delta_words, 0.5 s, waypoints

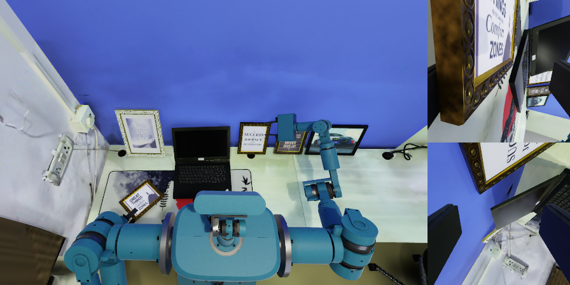R 303 1038 734, -75 57 33, 0 51 -86, 57. L -423 1273 323, 49 36 80, 19 -93 31, 71. Camera 1328, 0 85 53, 100 -1 0

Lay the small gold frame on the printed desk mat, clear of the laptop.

R right 0 open 1 L left 16 near 30 tipnear 2 tipleft 2 open 1
